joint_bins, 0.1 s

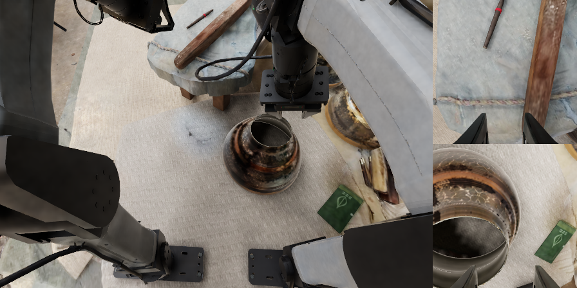R joints 15 93 93 -90 15 23, 279 -122 226, 5 -25 -97, -15 -96 24, 41. L joints 7 102 118 -76 23 30, 412 129 324, 51 -33 -79, -51 -86 4, 28. Camera 36 6 579, 44 4 -90, 4 -100 -3

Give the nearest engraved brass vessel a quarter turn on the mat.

128 128 128 128 128 128 105 130 122 123 127 125 126 72
